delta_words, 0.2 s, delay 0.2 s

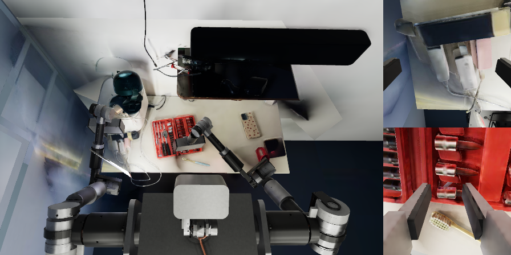R -20 1197 439, -19 98 6, 96 18 22, 26. L -403 1117 490, -1 100 2, 100 1 0, 82. Camera 1234, 1 90 44, 100 -2 0

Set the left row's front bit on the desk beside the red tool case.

R right 2 down 8 tipaway 0 close 1 L left 1 down 2 near 2 tipaway 0
